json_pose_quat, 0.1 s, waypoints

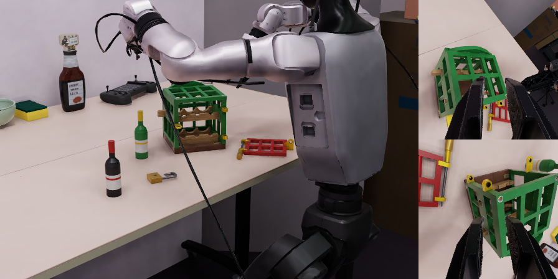R 276 -29 164, 23 44 -86, 52 69 50, 22. L 350 105 238, 34 -84 -42, -63 -54 56, 19. Camera -585 954 466, 66 -68 -32, -72 -69 0
{"right": {"position": [0.276, -0.029, 0.164], "rotation": [0.044, 0.297, 0.919, 0.256], "gripper": 0.022}, "left": {"position": [0.350, 0.105, 0.238], "rotation": [0.432, 0.814, -0.214, 0.325], "gripper": 0.019}}

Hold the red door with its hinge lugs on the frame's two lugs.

{"right": {"position": [0.263, -0.036, 0.150], "rotation": [0.090, 0.170, 0.954, 0.228], "gripper": 0.027}, "left": {"rotation": [0.431, 0.815, -0.215, 0.323]}}
